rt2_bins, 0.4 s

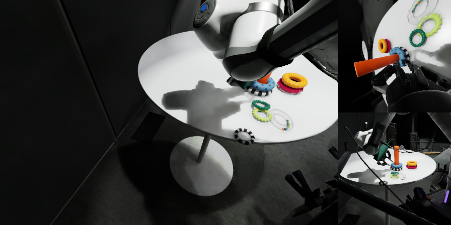R 593 45 70, -3 -72 -69, 2 69 -73, 35. Camera 265 536 423, 62 -29 -73, -42 -91 1

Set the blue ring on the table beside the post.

0 128 122 122 128 128 128 155
